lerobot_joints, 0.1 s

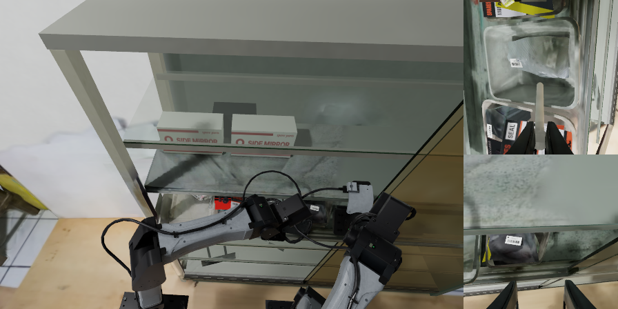R joints -37 48 69 -64 -19 -28, 210 -319 289, 74 -15 -65, -8 -99 13, 32. L joints -67 102 95 -56 -23 31, 225 -139 194, 52 -23 -82, -85 -2 -53, 9. Camera -123 -14 877, 66 2 -75, 5 -100 1
{"right_j1.pos": -37.1, "right_j2.pos": 48.3, "right_j3.pos": 68.7, "right_j4.pos": -64.1, "right_j5.pos": -19.2, "right_j6.pos": -27.5, "right_grip.pos": 32, "left_j1.pos": -67.2, "left_j2.pos": 102.2, "left_j3.pos": 95.1, "left_j4.pos": -56.4, "left_j5.pos": -23.0, "left_j6.pos": 31.0, "left_grip.pos": 10}

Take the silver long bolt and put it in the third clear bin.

{"right_j1.pos": -41.8, "right_j2.pos": 49.2, "right_j3.pos": 71.2, "right_j4.pos": -68.1, "right_j5.pos": -19.6, "right_j6.pos": -24.5, "right_grip.pos": 32, "left_j1.pos": -68.1, "left_j2.pos": 107.4, "left_j3.pos": 96.9, "left_j4.pos": -54.9, "left_j5.pos": -29.2, "left_j6.pos": 28.4, "left_grip.pos": 3}
